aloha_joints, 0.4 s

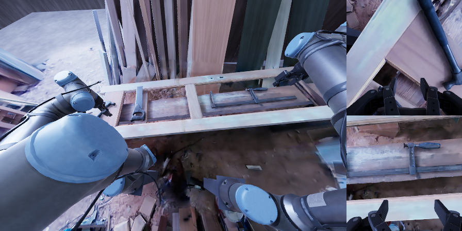R joints -102 -109 -78 -80 92 -20, 600 -564 261, 8 1 -100, 14 -99 0, 87. L joints -42 -83 -121 -65 89 -91, 377 524 169, 1 4 -100, 65 76 4, 51. Camera 76 -2 758, 47 11 -88, 11 -99 -7
[-0.731, -1.457, -2.108, -1.127, 1.560, -1.590, 0.58, -1.785, -1.901, -1.365, -1.399, 1.604, -0.357, 1.00]

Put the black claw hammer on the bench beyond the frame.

[-0.555, -1.597, -1.942, -1.179, 1.543, -1.866, 0.65, -1.785, -1.901, -1.365, -1.399, 1.604, -0.357, 1.00]
